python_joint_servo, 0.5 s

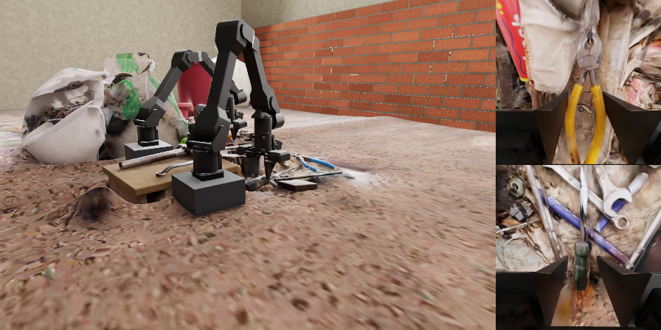R joints 24 113 51 -30 1 10, 261 -125 158, -2 -2 -100, 25 -97 1, 45. L joints 14 130 90 -43 -4 0, 427 358 195, 9 9 -99, 24 -97 -7, 45. Camera -360 -952 480, 54 80 -27, 83 -56 0
right.servo_j([0.414, 1.977, 0.894, -0.519, 0.010, 0.170])
right.gripper.move(0.045)
left.servo_j([0.245, 2.271, 1.573, -0.759, -0.065, 0.006])
left.gripper.move(0.045)

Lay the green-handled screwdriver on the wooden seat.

right.servo_j([0.420, 2.010, 0.876, -0.466, 0.017, 0.176])
right.gripper.move(0.044)
left.servo_j([0.244, 2.290, 1.559, -0.730, -0.063, 0.007])
left.gripper.move(0.000)
